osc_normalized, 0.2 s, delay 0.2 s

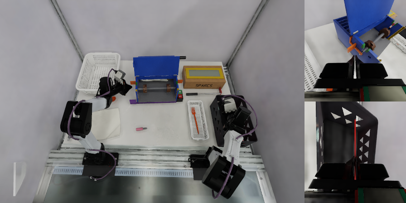R 233 -465 109, 73 -35 -59, 6 -82 57, 4. L 432 165 125, 72 -64 -27, -62 -77 18, 0. Camera -171 2 960, 51 2 -86, 3 -100 0

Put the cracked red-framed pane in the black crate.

[0.001, -0.002, -0.019, 0.000, 0.000, 0.000, 1.00, 0.000, 0.000, 0.000, 0.000, 0.000, 0.000, 1.00]
